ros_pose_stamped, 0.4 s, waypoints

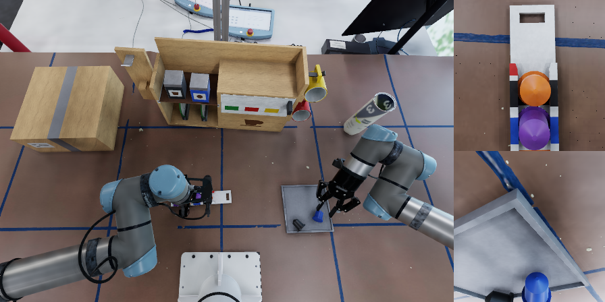R 247 -364 56, -66 37 -65, -49 -87 0, 43. L 301 119 17, -1 0 -100, -100 -4 1, 47. Camera 196 -10 811, 34 -2 -94, -2 -100 2
right_pose: {position: {x: 0.2470, y: -0.3639, z: 0.0560}, orientation: {x: -0.879, y: 0.232, z: 0.403, w: 0.106}}
right_gripper: {position: 0.0431}
left_pose: {position: {x: 0.3012, y: 0.1189, z: 0.0169}, orientation: {x: 0.722, y: -0.692, z: -0.002, w: 0.003}}
left_gripper: {position: 0.0471}

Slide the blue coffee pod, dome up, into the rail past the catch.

right_pose: {position: {x: 0.2427, y: -0.3608, z: 0.0257}, orientation: {x: -0.879, y: 0.231, z: 0.404, w: 0.105}}
right_gripper: {position: 0.0032}
left_pose: {position: {x: 0.3013, y: 0.1188, z: 0.0170}, orientation: {x: 0.722, y: -0.692, z: -0.002, w: 0.003}}
left_gripper: {position: 0.0067}
